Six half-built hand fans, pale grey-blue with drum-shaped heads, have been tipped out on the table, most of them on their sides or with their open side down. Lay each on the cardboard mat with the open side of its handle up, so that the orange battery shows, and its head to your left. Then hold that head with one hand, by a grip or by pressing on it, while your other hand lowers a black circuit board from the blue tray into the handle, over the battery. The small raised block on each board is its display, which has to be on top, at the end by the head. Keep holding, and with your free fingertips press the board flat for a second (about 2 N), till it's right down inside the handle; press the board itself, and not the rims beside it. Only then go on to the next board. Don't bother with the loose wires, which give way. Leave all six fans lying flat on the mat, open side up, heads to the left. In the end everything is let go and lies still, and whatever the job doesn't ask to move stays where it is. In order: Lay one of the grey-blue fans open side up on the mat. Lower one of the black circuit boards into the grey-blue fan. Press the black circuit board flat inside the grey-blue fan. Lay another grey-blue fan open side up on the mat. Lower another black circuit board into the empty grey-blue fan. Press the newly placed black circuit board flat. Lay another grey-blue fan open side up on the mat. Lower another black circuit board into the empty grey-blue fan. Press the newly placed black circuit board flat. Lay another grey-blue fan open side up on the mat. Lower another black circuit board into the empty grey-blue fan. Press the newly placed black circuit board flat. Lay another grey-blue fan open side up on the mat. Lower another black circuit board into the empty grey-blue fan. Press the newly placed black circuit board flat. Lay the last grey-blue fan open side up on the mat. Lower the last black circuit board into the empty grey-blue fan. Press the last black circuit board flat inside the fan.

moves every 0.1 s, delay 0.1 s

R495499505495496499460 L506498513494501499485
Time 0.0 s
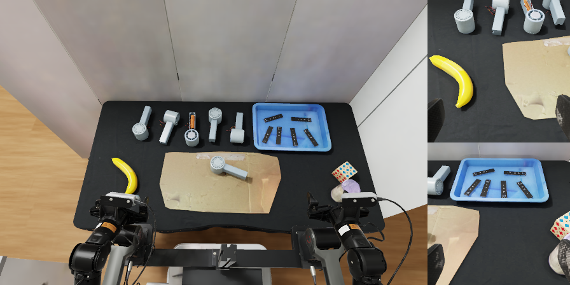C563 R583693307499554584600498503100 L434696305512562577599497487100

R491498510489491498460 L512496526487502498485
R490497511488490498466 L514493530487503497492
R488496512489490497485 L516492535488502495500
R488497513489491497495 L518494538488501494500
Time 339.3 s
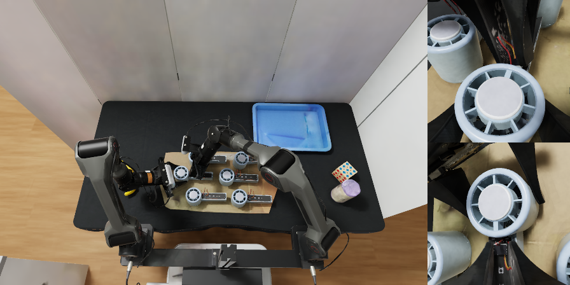C563 R476742340455583467502538593010 L468747342581552528530505405059

R501503500
R501503499
R501502500
R501502499
R501502500
R501502500
R501502500
R501502500
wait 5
R502499500
R503496501499499499491
R503493501
R503491502501500499491
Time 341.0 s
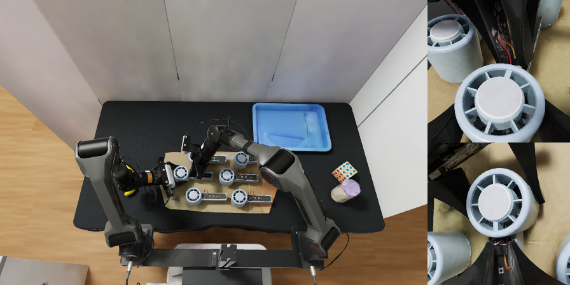C563 R476742340455583467501538592010 L468747342581552528530505405059

R503490502505501500491
R503489502509501500491
R502490502514501500491
R501489501516501500491
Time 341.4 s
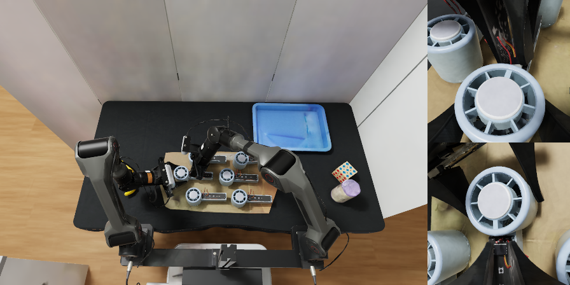C563 R476742340456585470503534594010 L468747342581552528530505405059

R501490502517501500491
R501490502518502500491
R501490502518502500491
R501490503518502500491
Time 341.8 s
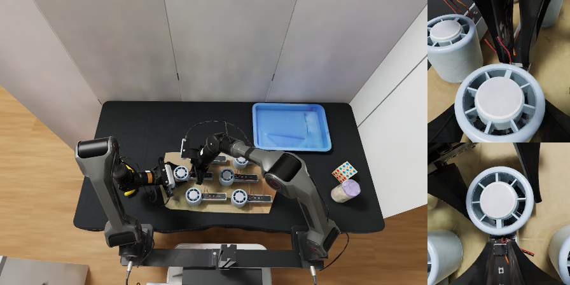C563 R476742339457589486503517599010 L468747342581552528530505405059

R501490503515502501491
R501491503513502501491
R501492503509502501491
R501493504505501501491
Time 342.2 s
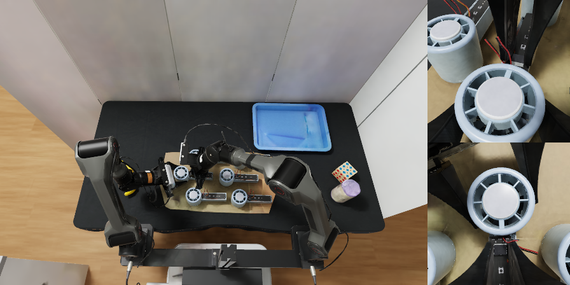C563 R476741339458591500504501600010 L468747342581552528530505405059

R502493504502501502491
R502493503
R502493503
R501493503
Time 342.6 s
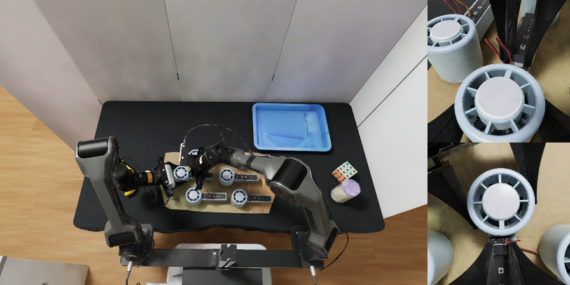C563 R476741339458591503503499600010 L468747342581552528530505405059

R501493502
R501494502
R501494501
R500494502
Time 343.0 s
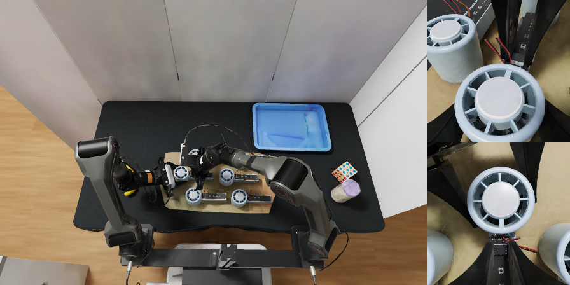C563 R477741339458590503504498600010 L468747342581552528530505405059

R499494502
R498495501
R498495501
R498495500
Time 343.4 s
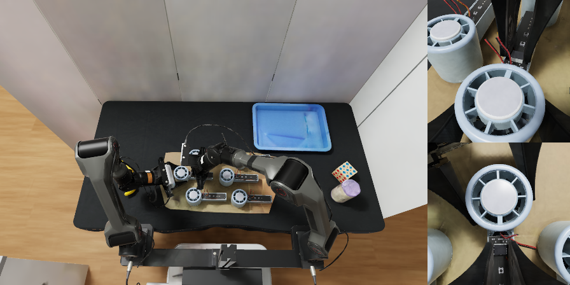C563 R477741340458590503504498600010 L468747342581552528530505405059

R498496500
R498498500
R498499500
hold
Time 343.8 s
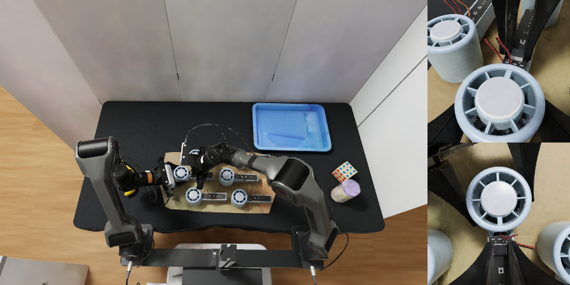C563 R477740340457590503504498600010 L468747342581552528530505405059

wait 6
R500502500
R500504500
R500506500
R500507499
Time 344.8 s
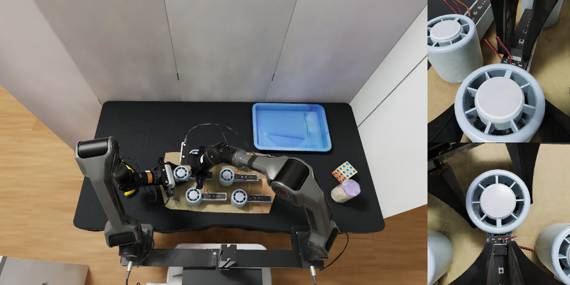C563 R477740340457590503504498600010 L468747342581552528530505405059

R500508500
R500508500
R501508500
R501507501
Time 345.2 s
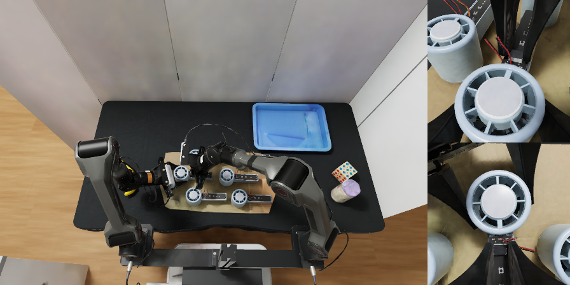C563 R476740340456590503504499600010 L468747342581552528530505405059

R501506501
R501507500
R501506500
R501504500
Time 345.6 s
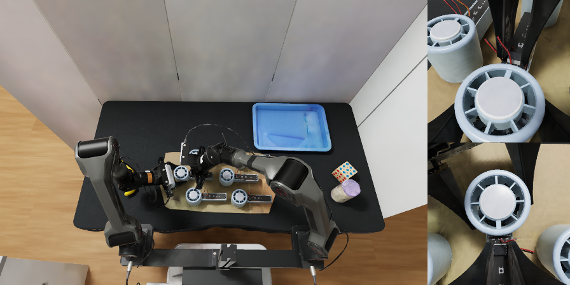C563 R476741340456590503504498600010 L468747342581552528530505405059

R501502500
hold
hold
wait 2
R500500500500500499514
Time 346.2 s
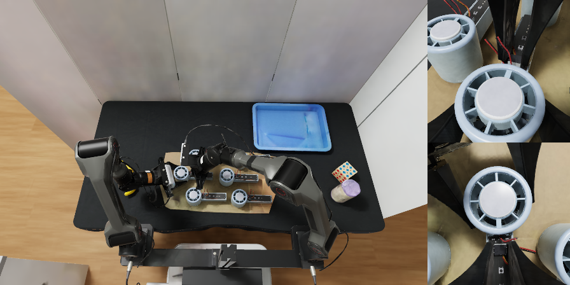C563 R477742340457590504504498600010 L468747342581552528530505405059

R500500500500500499510
R500500500500500500507
hold
hold
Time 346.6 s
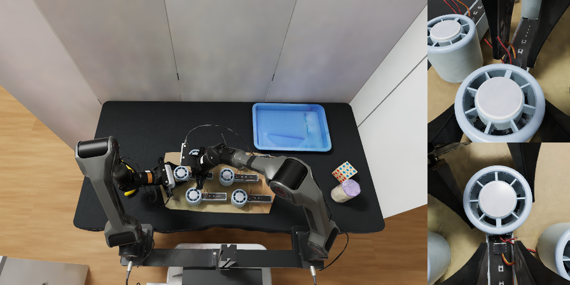C563 R477742340457590504504498600020 L468747342581552528530505405059

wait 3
R501497500
R502496500
R507495499500500498500
R510494499500500497500
R516496498500500493500
R519498498501500492500
R517498498500500493500
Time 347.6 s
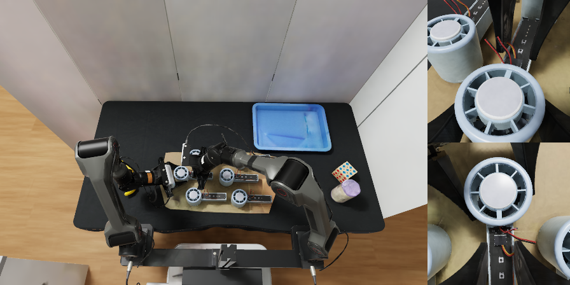C563 R479742340461592504504498600020 L468747342581552528530505405059

R515498499500500494500
R513498498500500495500
R512498498500500496500
R511498499500500497500
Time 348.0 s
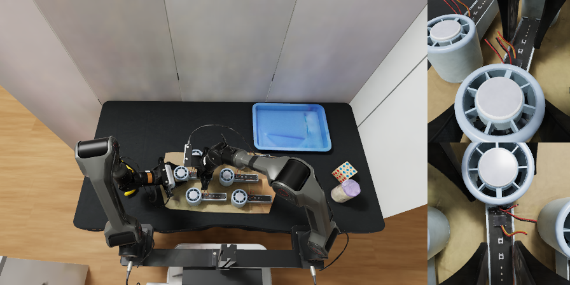C563 R483742340467594504504497600020 L468747342581552528530505405059

R510499499500500498481
R510499499500500499481
R508499499500500499493
R505499501
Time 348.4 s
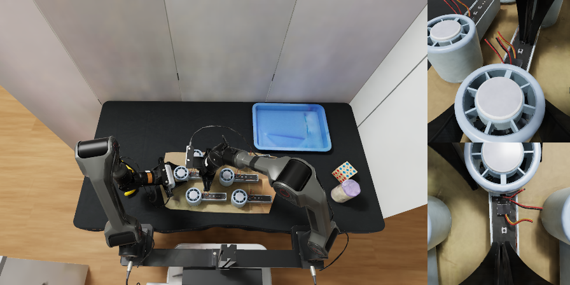C563 R486743339469595503503498600000 L468747342581552528530505405059

R503498502
R502498502
R502498502
R502498502
R502498502
R502498502
R502498502
R501498501
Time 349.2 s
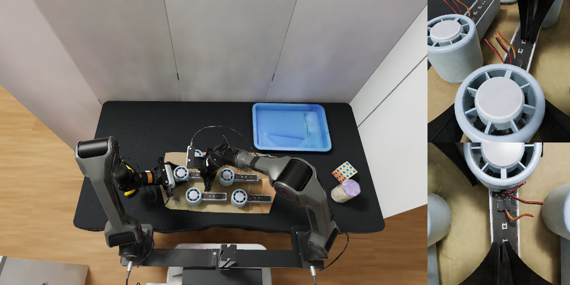C563 R487743339470595503504498600000 L468747342581552528530505405059

R500498501
R499498501
R499498501
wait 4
R500501500
R500503500
R501504500
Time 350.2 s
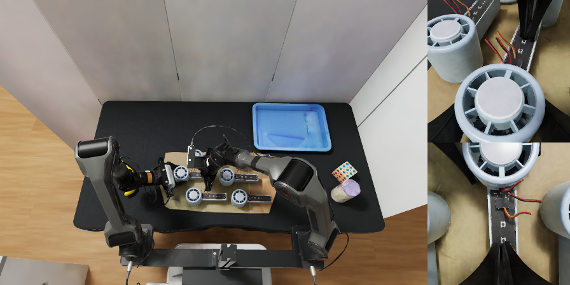C563 R487743339469595504503497600000 L468747342581552528530505405059

R501506500
R502506499
R502507499
R502507499
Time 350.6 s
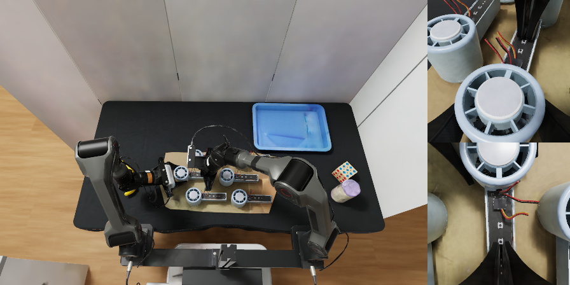C563 R487743339469595505503496600000 L468747342581552528530505405059

R502506498
R502506498
R501506498
R501506497
R502506497
R501505498
R501505498
R501505498
R501505498
R501504498
R501504498
R501504498
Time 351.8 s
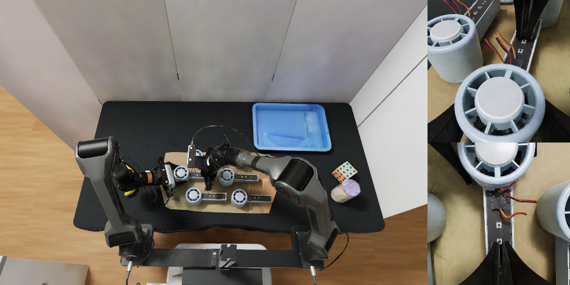C563 R487744340468595505503496600000 L468747342581552528530505405059

R501504498
R501503498
R501503499
R502503499
R501503499
R501503499
R501503499
R501502499
R501502499
R501502499
R501502499
R501502499
R502504499
R503505498
R504506497
R505507496
R505508496
R505508496
R505507495
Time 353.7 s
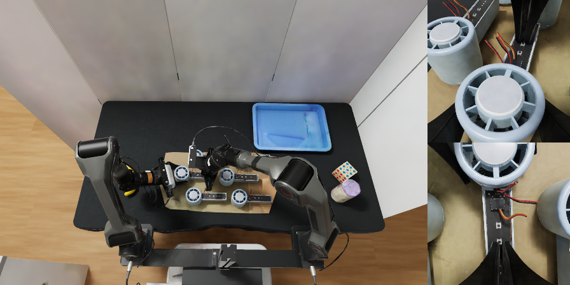C563 R487744340468594505505496600000 L469746342581551528530506405059

R505506495
R505506495
R505506495
R505506495
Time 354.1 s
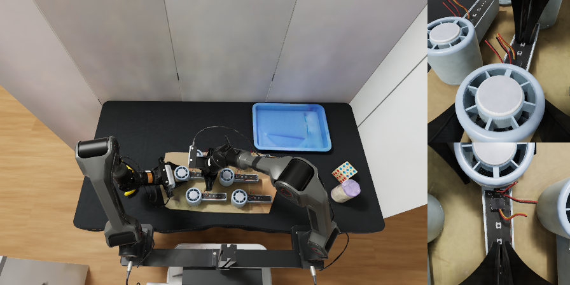C563 R487745340467594506505496600000 L469746342581551528530506405059

R505506495
R505506495
R505506495
R505506495
R505506495
R505506495
R505506495
R505506495
R505506495
R505506495
R505506495
R505506495
R505506495
R505506495
R505506495
R505506495
R505506495
R505506495
R505506495
R505506495
R506508495
R506509494
R507510494
R507510493
R507510493499498498500
R507510494499498497500
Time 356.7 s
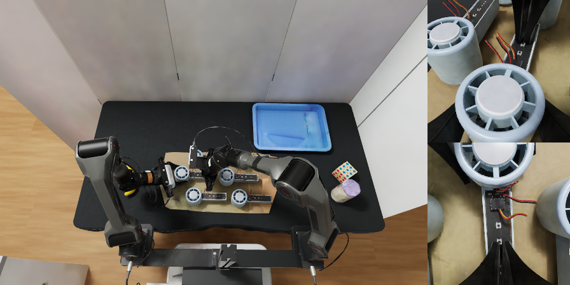C563 R487745340466594506505495600000 L469746342581551528530506405059

R507510494498498497500
R507510493498498497500
R507510493498498497500
R507510493498499497500
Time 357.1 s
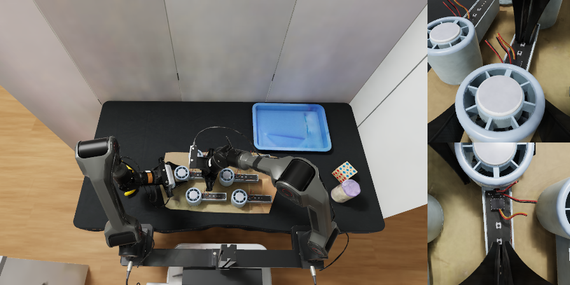C563 R487745340466594506505495600000 L469746342581551528530505405059

R507510493498499496500
R507510493498499496500
R507510493498498497500
R507510493498498497500
R507510493498498496500
R507510493498499496500
R507510493498499496500
R507510493498499497500
R507510493498498497500
R507510493498498496500
R507510493498499496500
R507510493498499496500
R507510493498498497500
R507510493498498497500
R507510493498498496500
R507510493498499496500
R507510493498499496500
R507510493498498496500
R507510493498498496500
R506508495498498496500
R504506496498498497500
R503503497498498497500
R502501499499499497500
R501500500499499497500
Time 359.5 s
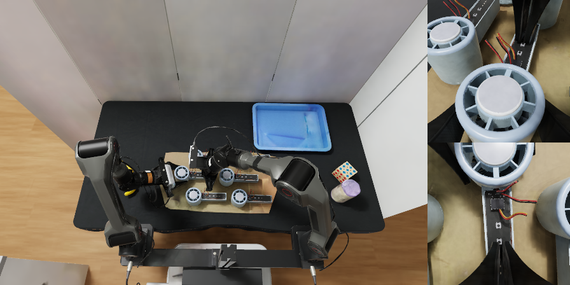C563 R487744340466594506505495600000 L469746342581551528530505405059

R501497501499499497500
R502493501
R502489501
R504477502 L499501500500500499490
